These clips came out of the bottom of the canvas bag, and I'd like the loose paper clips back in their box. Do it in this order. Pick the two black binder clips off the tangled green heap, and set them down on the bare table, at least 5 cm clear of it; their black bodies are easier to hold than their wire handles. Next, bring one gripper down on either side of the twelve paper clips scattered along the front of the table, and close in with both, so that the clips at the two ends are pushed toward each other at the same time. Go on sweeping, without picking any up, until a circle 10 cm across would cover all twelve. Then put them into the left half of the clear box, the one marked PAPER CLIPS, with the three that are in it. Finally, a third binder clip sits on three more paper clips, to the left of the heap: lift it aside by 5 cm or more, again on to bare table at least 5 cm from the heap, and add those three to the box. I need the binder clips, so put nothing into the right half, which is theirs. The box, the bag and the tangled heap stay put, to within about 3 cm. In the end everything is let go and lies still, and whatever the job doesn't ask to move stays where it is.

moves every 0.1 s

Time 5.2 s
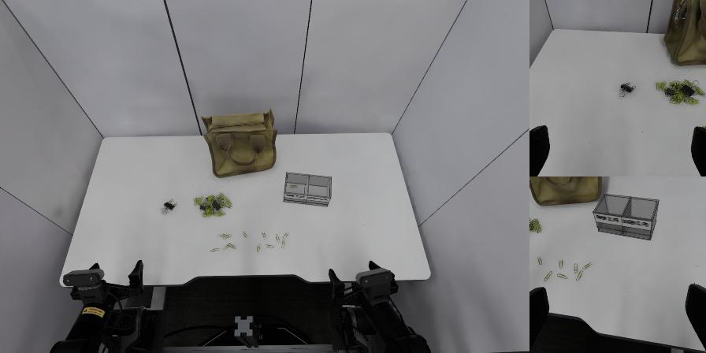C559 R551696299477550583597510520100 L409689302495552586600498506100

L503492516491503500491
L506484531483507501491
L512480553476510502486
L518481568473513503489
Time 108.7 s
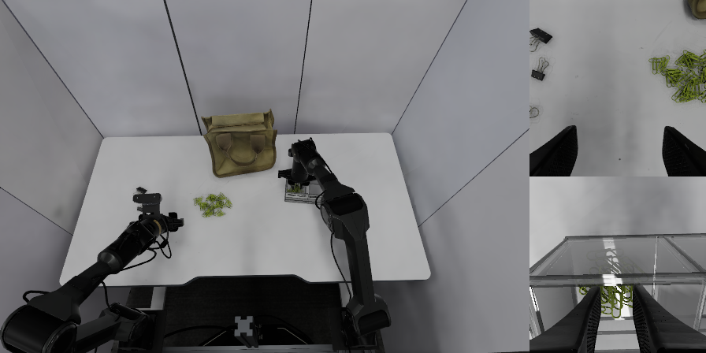C559 R528748385499600502599501488023 L422719346496583556600501506059

R499508498
R499508498
R499508498
R499507498
R499505498
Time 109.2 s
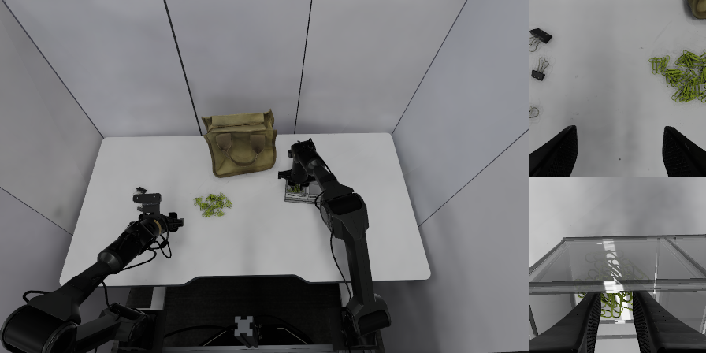C559 R528749385499600501599501488023 L422719346496583556600501506059

R499503498
R499501499
hold
hold
hold
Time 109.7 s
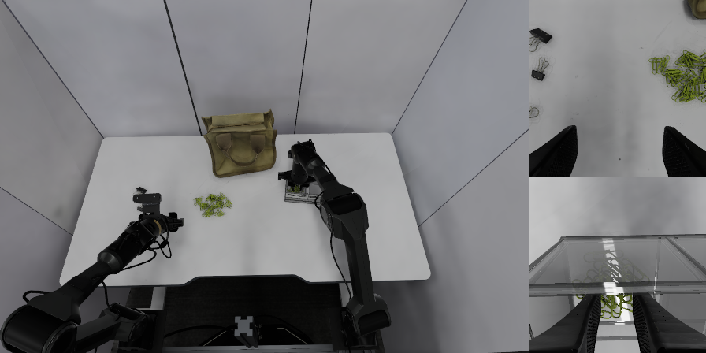C559 R528750384500600501599501488023 L422719346496583556600501506059

R499500500500500500514
R499500500500500500506
hold
hold
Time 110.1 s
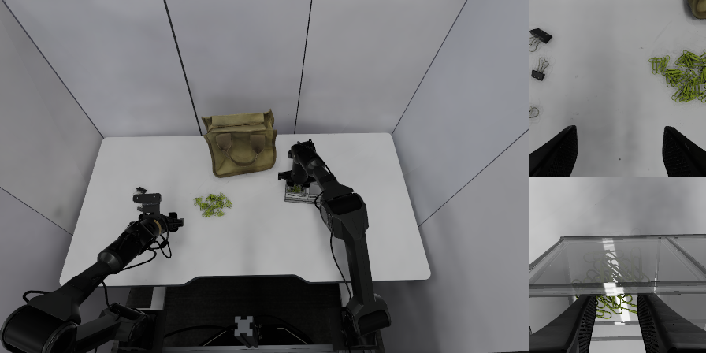C559 R528750384500600501599501488029 L422719346496583556600501506059

hold
hold
hold
R500484500503500501500
R500468500506500502500
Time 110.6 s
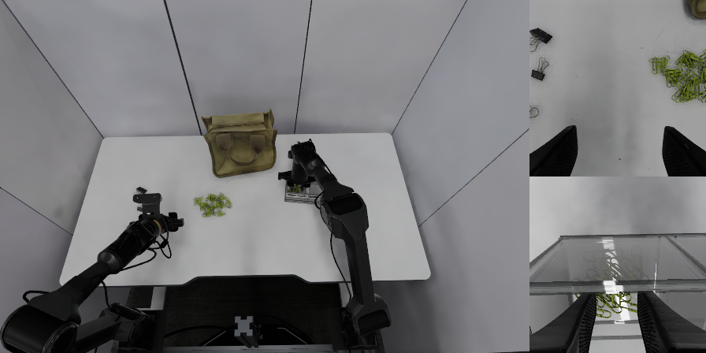C559 R528749384499600501599501488029 L422719346496583556600501506059

R501450500510500503500
R500438501513500504500
R512448483512497502500
R523461464509494500500
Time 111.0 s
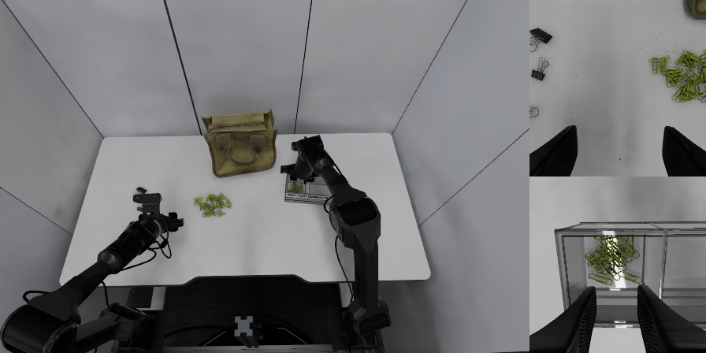C559 R529733380496599512599505490029 L422719346496583556600501506059

R533474449508492498500
R539480445508491498500
R542481445509490497500
R542481445509490497500
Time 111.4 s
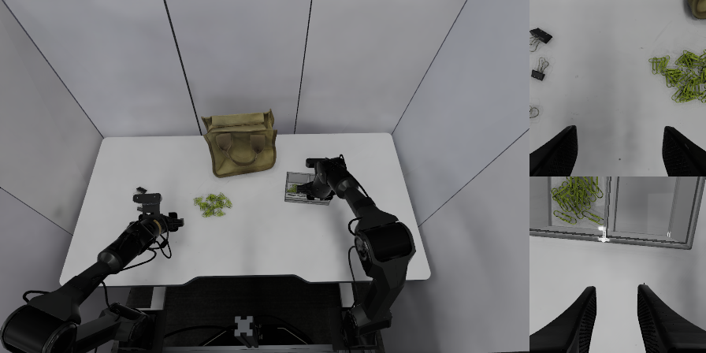C559 R541726361496598518600504500029 L422719346496583556600501506059

R538482450508491497507
R535484454508492497506
R527488466506493498528
R520491476505495498525
